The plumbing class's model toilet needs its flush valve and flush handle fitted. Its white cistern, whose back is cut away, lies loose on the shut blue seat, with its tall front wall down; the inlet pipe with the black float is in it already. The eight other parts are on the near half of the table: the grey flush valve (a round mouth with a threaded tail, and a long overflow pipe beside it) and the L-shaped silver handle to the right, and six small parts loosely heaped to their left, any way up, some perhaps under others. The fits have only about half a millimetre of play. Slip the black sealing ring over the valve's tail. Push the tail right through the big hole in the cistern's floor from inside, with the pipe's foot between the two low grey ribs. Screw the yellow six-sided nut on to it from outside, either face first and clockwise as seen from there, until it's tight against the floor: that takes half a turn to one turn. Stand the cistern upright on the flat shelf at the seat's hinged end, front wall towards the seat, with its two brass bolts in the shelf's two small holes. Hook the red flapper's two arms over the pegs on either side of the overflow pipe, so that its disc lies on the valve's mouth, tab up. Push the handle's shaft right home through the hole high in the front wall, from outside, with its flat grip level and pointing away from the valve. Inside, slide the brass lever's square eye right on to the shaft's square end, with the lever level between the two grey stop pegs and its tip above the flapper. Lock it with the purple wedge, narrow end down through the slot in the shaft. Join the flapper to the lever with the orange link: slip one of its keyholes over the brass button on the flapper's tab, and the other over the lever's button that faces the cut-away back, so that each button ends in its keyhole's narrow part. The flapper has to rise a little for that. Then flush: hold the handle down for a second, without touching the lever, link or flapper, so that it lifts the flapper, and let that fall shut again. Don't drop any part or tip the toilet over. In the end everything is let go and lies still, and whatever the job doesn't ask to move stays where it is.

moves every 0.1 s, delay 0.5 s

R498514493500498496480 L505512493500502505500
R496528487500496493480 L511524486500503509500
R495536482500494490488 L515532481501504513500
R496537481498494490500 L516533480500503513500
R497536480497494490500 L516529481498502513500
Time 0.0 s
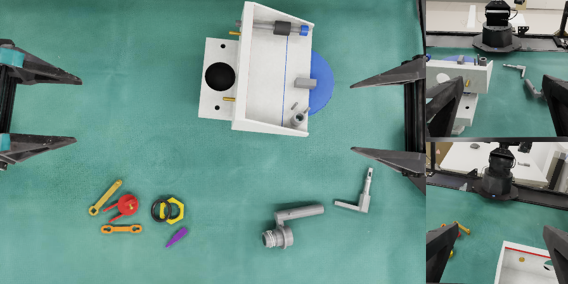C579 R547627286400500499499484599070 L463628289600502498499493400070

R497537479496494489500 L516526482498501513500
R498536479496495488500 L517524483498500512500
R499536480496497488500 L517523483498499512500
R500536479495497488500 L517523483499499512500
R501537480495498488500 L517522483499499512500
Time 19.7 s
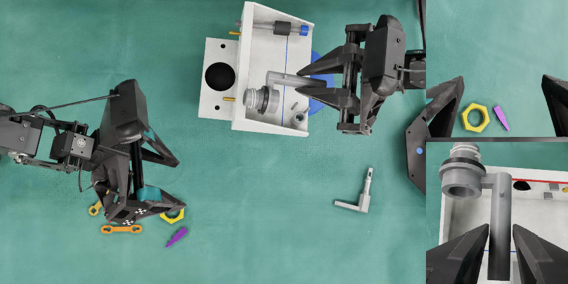C579 R537653311417554515513493599017 L493660269577562485520455413070

R507521519494496494490 L495514494494490517500
R506529513495498497490 L495514493494488517500
R502536502496499499490 L496513494495487516500
R503541498495500499490 L495513493495487516500
R495532497495501499490 L496511494496487516500
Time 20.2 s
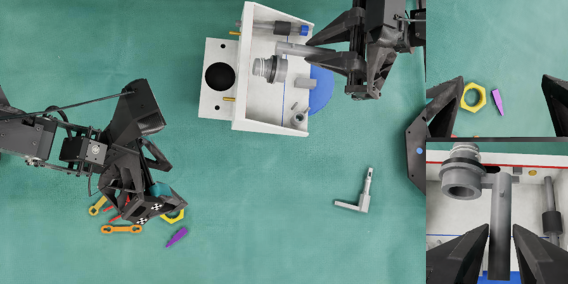C579 R540654320422561511510496599017 L492664269567573487537452421070

R489521497495502500490 L495511494497486516500
R491511496496501500490 L495510495498485516500
R495506494 L496509494498484515500
R497502496 L497508495499484515500
R498501496 L496509495499484515500
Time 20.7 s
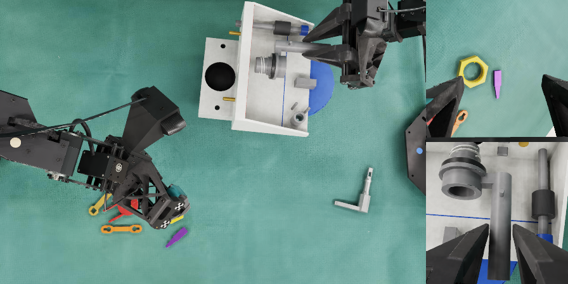C579 R541667326424565506507498600017 L490670266547588491567458438070

R498500496 L496508495499484514500
R498501496 L496507495499483514500
R498501497 L496507495499483514500
R499501498 L496506495499483514500
L497507496499483514500
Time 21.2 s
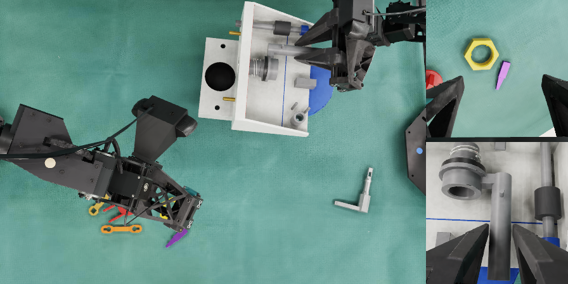C579 R540670326424565506508500600017 L489674264529596497587472459070

L497508497499484514500
L497510498500490509500
L498510500500495505500
L498509501
L498508501
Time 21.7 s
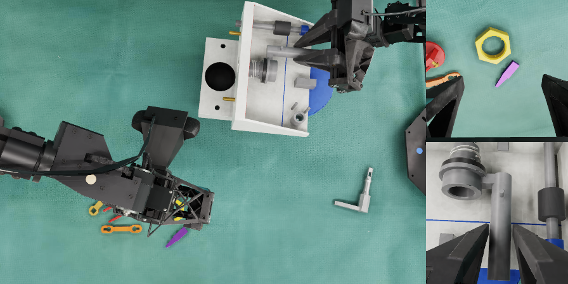C579 R539670325424565505508501600017 L488678262509600501598491485070

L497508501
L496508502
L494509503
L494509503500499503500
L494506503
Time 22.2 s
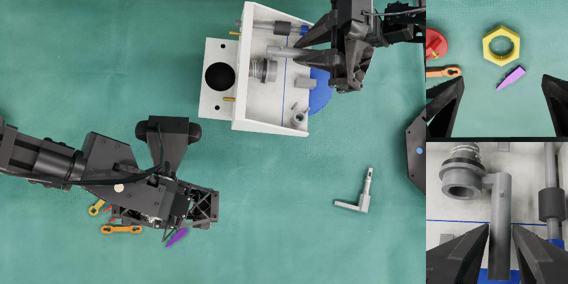C579 R539670325424565505508502600017 L488683260499600501600501496070

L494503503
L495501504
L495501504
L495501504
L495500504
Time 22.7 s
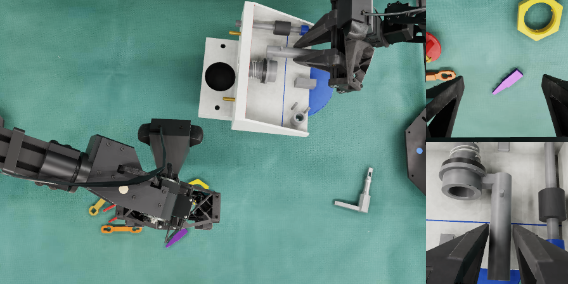C579 R539670325424565505508501600017 L489685260500600500600500497070

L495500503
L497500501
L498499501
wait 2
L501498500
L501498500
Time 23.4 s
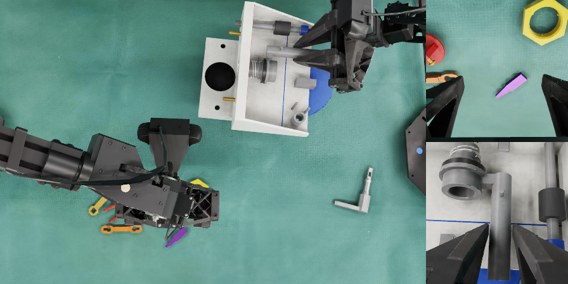C579 R539670325424565505508501600017 L488686261498600500600502497070

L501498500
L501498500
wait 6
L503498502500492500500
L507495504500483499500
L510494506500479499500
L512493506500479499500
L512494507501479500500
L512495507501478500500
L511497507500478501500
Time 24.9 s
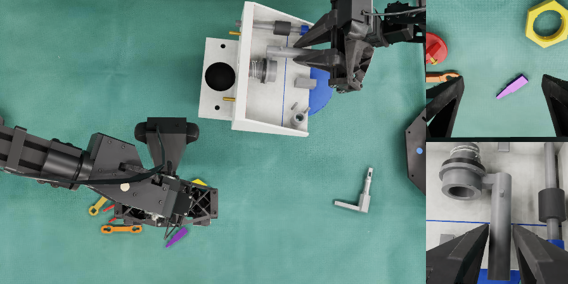C579 R539670325424565505508501600017 L488686261497600500600503504070

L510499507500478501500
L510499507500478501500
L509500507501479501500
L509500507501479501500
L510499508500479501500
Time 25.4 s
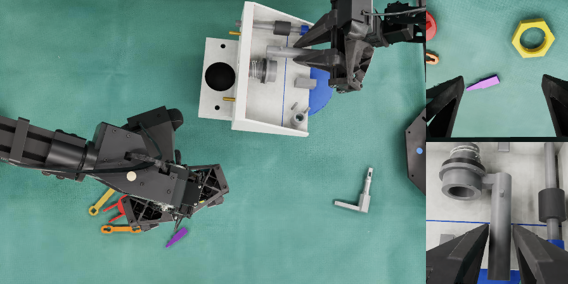C579 R539670325424565505508501600017 L492682264499600500593501538070

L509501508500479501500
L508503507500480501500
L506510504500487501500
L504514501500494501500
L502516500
